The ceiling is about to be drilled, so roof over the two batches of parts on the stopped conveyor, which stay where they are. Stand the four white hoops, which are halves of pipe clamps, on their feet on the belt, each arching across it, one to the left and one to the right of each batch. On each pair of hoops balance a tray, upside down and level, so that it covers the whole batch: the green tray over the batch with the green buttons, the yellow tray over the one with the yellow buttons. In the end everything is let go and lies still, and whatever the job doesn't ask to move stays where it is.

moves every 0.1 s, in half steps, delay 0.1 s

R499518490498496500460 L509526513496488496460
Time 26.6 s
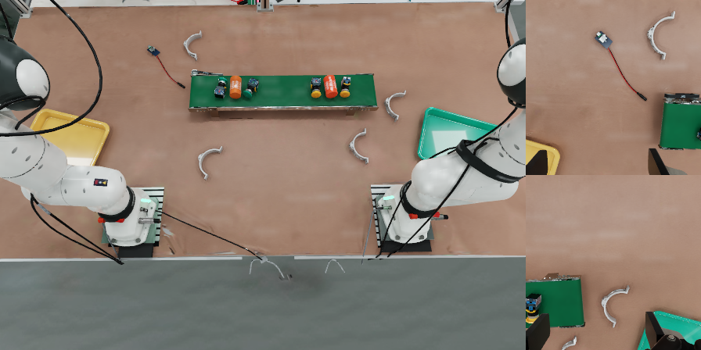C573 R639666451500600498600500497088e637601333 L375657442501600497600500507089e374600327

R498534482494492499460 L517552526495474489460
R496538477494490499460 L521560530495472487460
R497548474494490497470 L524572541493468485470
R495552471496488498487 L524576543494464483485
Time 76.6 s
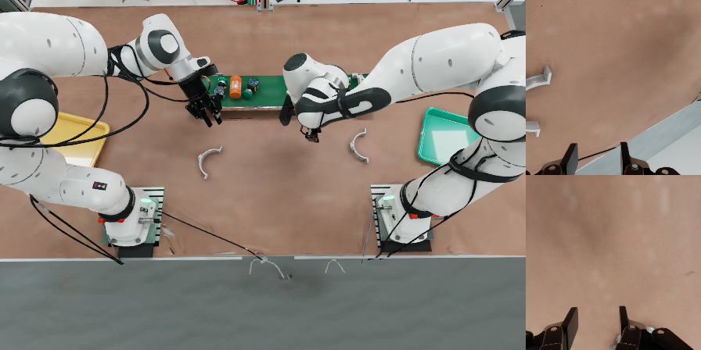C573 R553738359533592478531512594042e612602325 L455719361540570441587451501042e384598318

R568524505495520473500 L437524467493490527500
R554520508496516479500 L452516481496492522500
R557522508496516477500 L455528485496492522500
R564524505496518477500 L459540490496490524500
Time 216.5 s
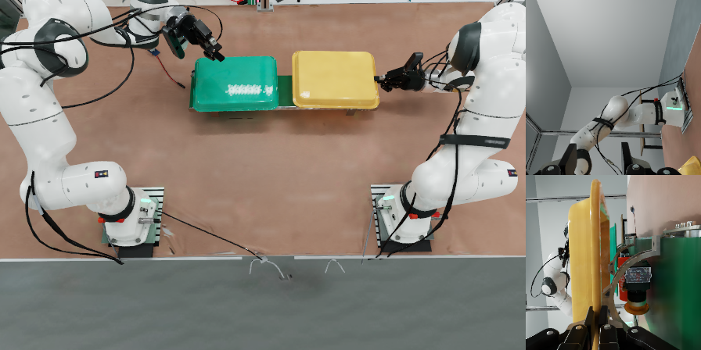C573 R608731418400497503497600497008e641632369 L466682407569490429507599493044e369632365

R503522494506498503492
R503518494506498503492
R503512494506498503492
R502506496508498503492
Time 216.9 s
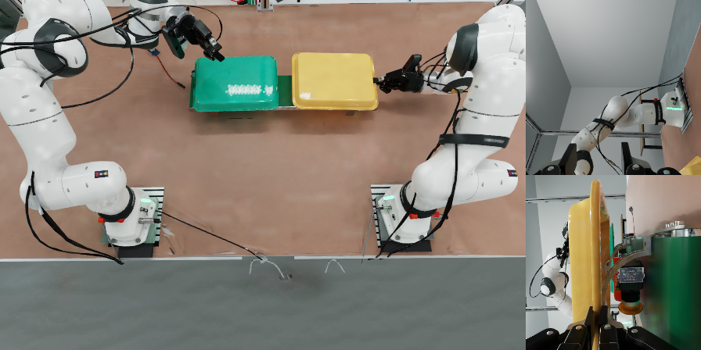C573 R608734418400497503497600496008e642634370 L466682407569490429507600493044e369632365

R502502496508498503492
R502500496508498503492
R503500494
R503500494
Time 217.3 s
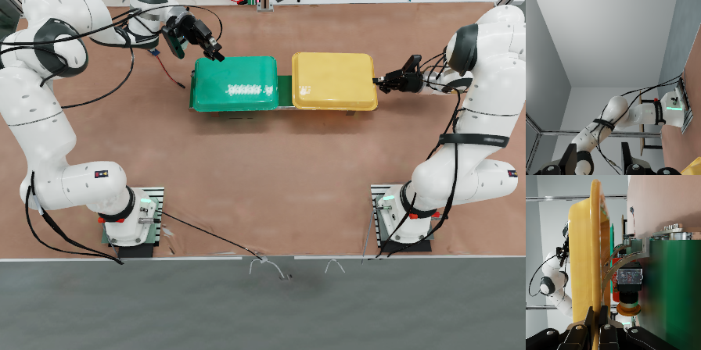C573 R608734418400497503497600499008e642634371 L466682407569490429507600493044e369632365

R503500492
R501498492
R501498494
R499498494
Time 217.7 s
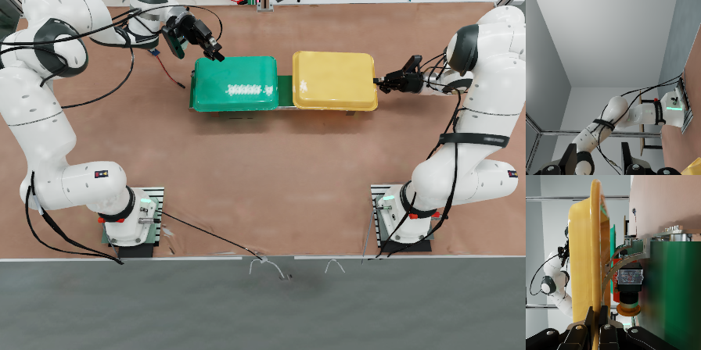C573 R609734418400496503496600500008e643635371 L466682407569490429507600493044e369632365

R501500494
R501500494
R501500494
R500500496
hold
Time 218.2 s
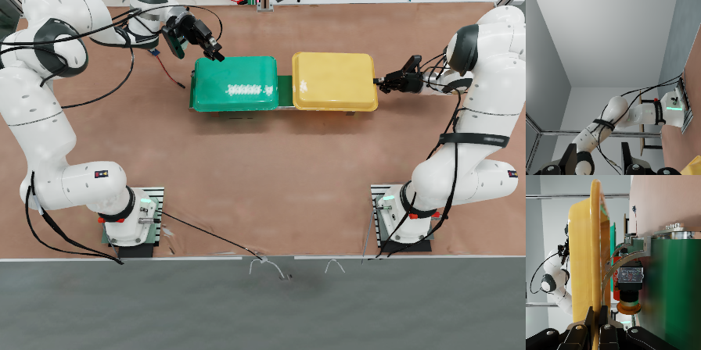C573 R609734418400496502496600500008e643635371 L466682407569490429507600493044e369632365

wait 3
R500504502498500498492
R500510504
R500512504
R500518504
R500522504498500496492
R500520504
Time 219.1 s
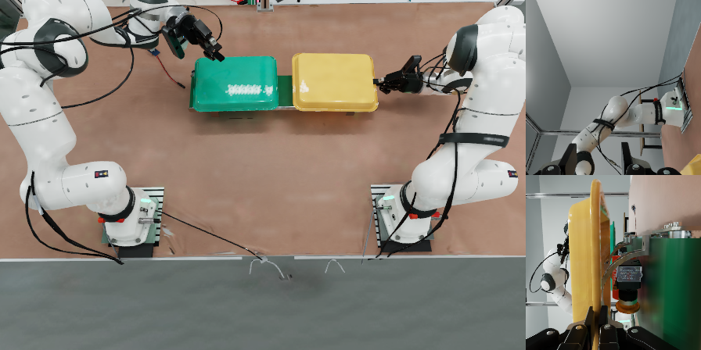C573 R609735418400496502496600500008e643636371 L466682408569490429507600493044e369632365

R500518504
R500514504
R500512504
R500510504
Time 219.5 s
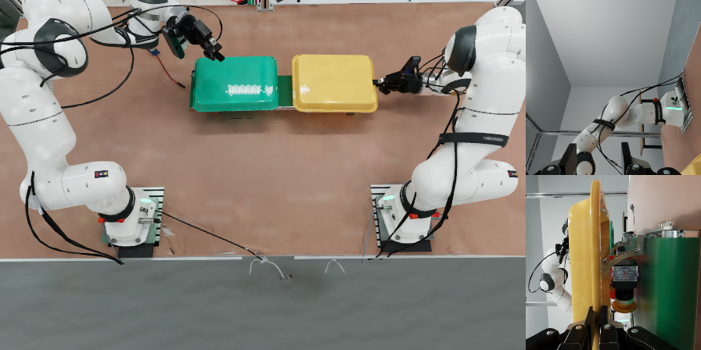C573 R609736418400496502496600499008e643636372 L466682407569490429507600493044e369632365

R500510504
R498510504
R498506502
R498504502
hold
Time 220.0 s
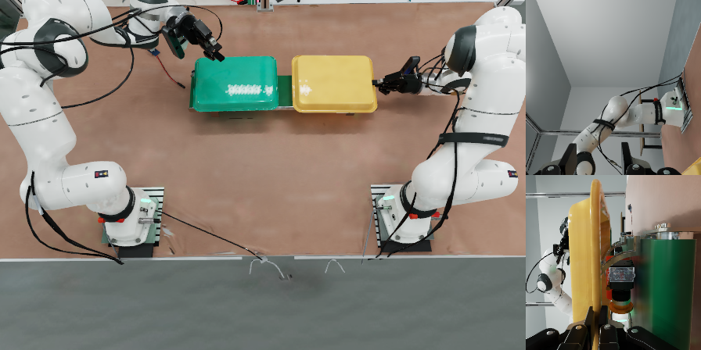C573 R609737418400497502497600500008e643636372 L466682407569490429507600493044e369632365

hold
hold
R500502502500502500518
R500502502500502500518
R500502502500502500518
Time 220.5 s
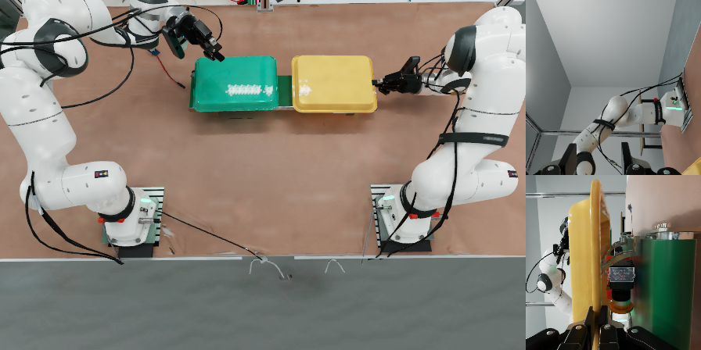C573 R609737418400497502497600500017e643636372 L466682407569490429507600493044e369632365

R500502502500500500509
hold
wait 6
R520502500
R540502500
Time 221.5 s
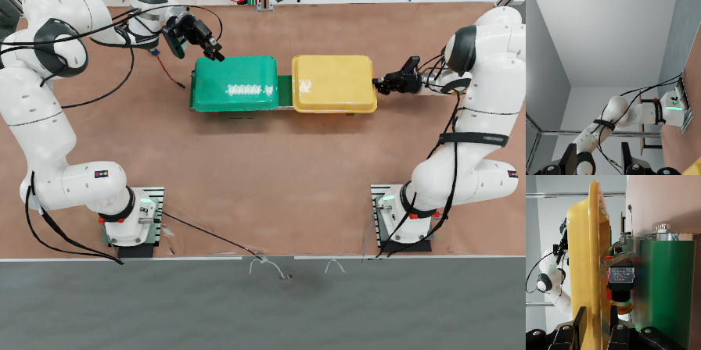C573 R609737418400497502497600500026e644637372 L466682407569490429507600493044e369632365

R566502499
R587500493
R602478488
R606458487
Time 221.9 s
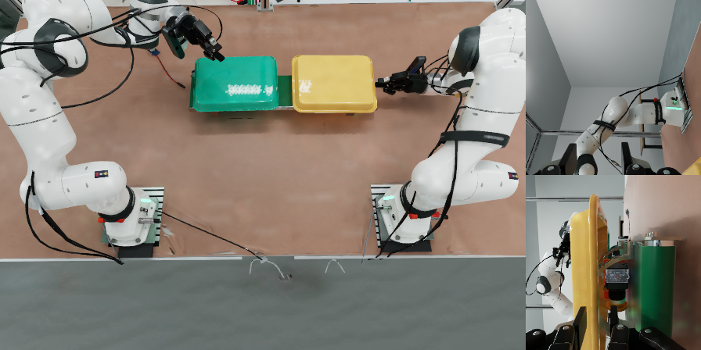C573 R619738419400498504498600500026e648638372 L466682407569490429507600493044e369632365

R592428487
R576408488
R543422488496494500500
R517442488494494497500
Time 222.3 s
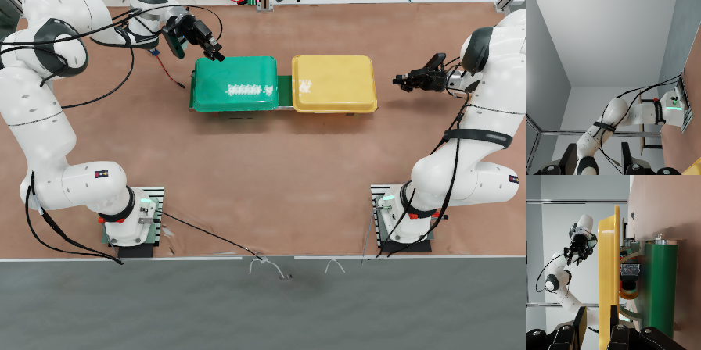C573 R632730419400497504497600502026e654637370 L466682407569490429507600493044e369632365

R499462486494494499500
R494476483494494499500
R492484481494496499500
R492484481494496499500
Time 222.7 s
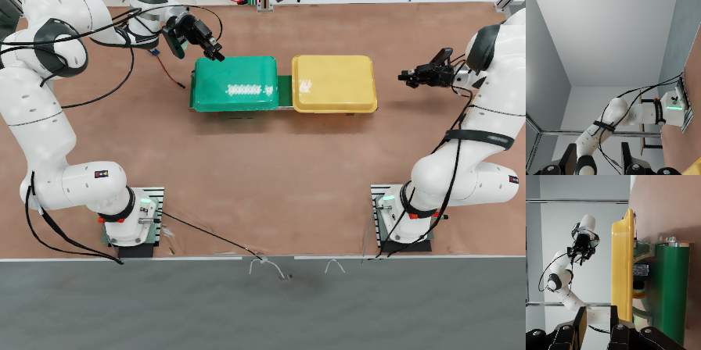C573 R633727420400498503498600501026e654635369 L466682408570490429507600493044e369632365

R493484485
R495484489
R499488494
R500492496
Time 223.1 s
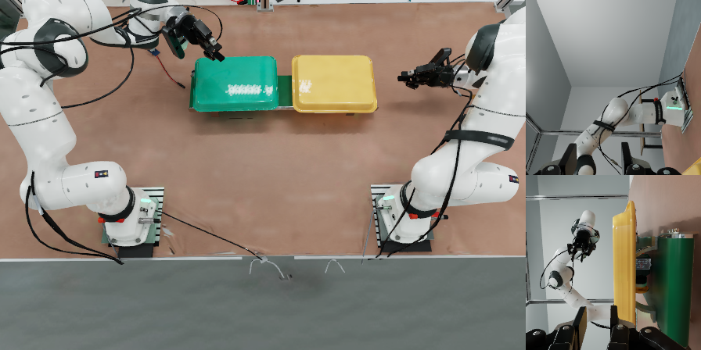C573 R632725418400498502498600499026e653634368 L466682408570490429507600493044e369632365

R502496498
hold
R500504500
R500504502
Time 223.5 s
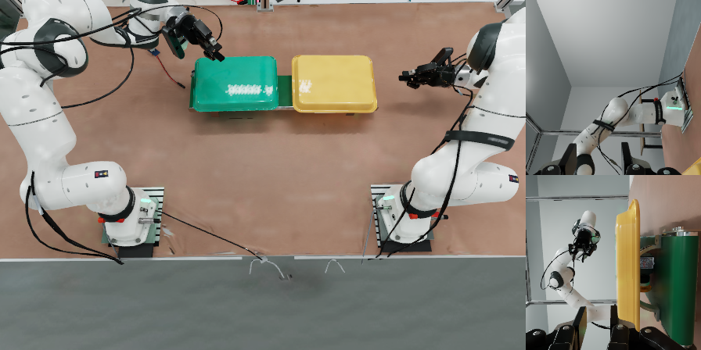C573 R632724417400498502498600499026e653633368 L466682408570490429507600493044e369632365

R500504502
R500504502
R500504502
R500504502
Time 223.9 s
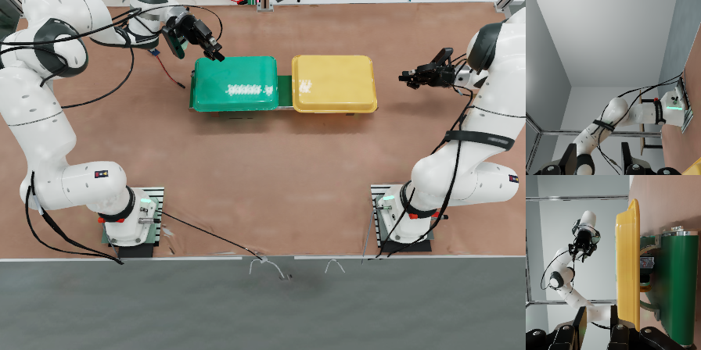C573 R632724417400498502498600499026e653633368 L466682408570490429507600493044e369632365

R500504502
R500504502
R500504502
R500504502
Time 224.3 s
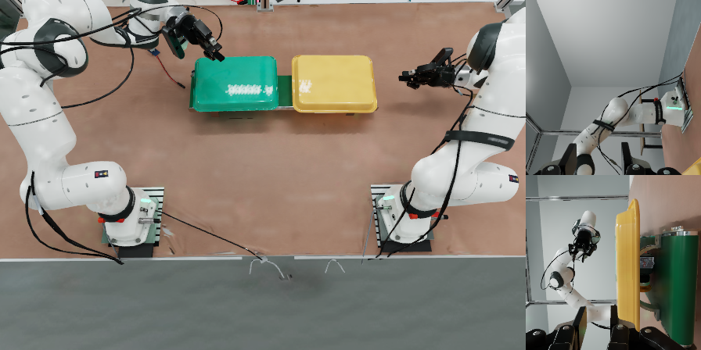C573 R632724417400498502498600499026e653633368 L466682408570490429507600493044e369632365

R500504502
R500504502
R500504502
R500504502
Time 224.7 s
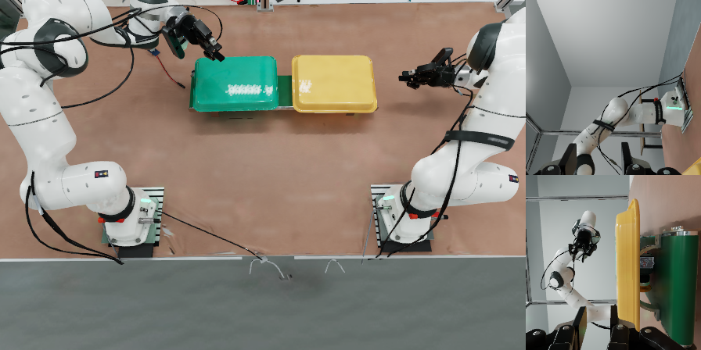C573 R632725417400498502498600499026e653633368 L466682408570490429507600493044e369632365

R500504502
R500504502
done
